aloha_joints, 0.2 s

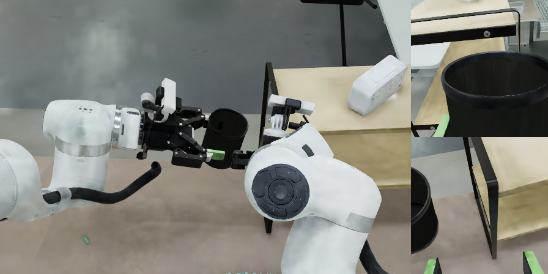R joints 41 -23 2 -130 -49 133 77, 475 -103 343, 76 -7 -65, -10 -100 -1, 72. L joints -24 6 4 -112 -92 116 122, 562 -11 299, 8 -98 -20, -100 -7 -3, 80. Camera -196 -6 1075, 70 3 -71, 4 -100 0
[-0.418, 0.109, 0.070, -1.957, -1.608, 2.028, 2.131, 0.92, 0.718, -0.404, 0.037, -2.264, -0.848, 2.319, 1.349, 0.83]

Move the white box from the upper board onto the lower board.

[-0.409, 0.165, 0.074, -1.845, -1.604, 1.996, 1.981, 0.46, 0.694, -0.395, 0.065, -2.240, -0.891, 2.272, 1.399, 0.83]
